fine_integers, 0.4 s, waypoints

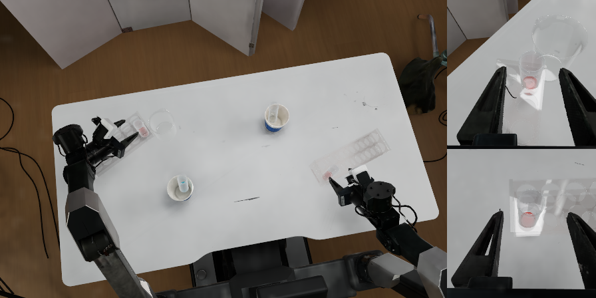R 279 -269 141, 76 18 -63, 24 -97 1, 59. L 533 322 146, 56 -70 -44, -79 -61 -2, 51. Camera 144 105 1210, 25 -5 -97, -18 -98 0
27856,-26888,14134,-27299,-3307,-13097,5935,53284,32247,14604,20963,-10406,13161,5071

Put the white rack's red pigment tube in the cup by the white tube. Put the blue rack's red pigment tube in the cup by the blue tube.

30409,-26003,10900,-27454,-3265,-12850,5557,55213,29680,11405,21065,-10368,12957,4842
